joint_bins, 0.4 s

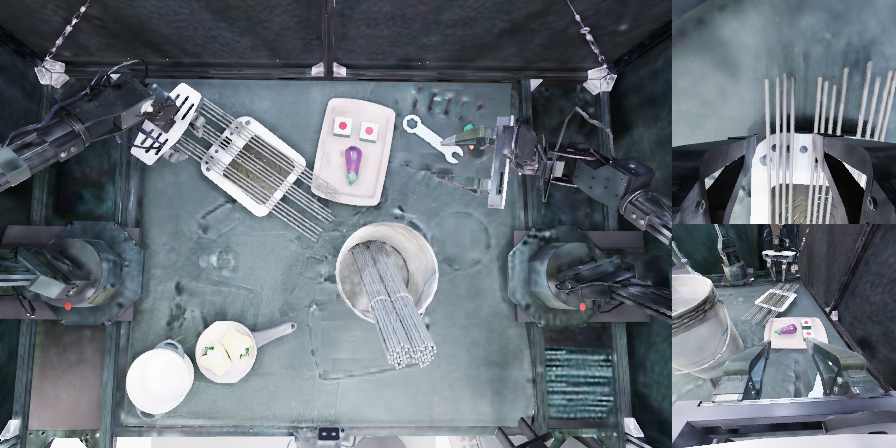R joints -71 -17 62 95 57 -132, 201 -205 164, 14 93 -34, 99 -14 1, 52. L joints 52 1 31 1 56 -95, 252 271 76, 2 -1 -100, 83 -55 2, 43. Camera 3 -2 882, 12 -2 -99, 1 -100 2

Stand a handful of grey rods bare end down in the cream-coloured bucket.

128 128 128 128 128 128 254 128 128 128 128 128 128 208
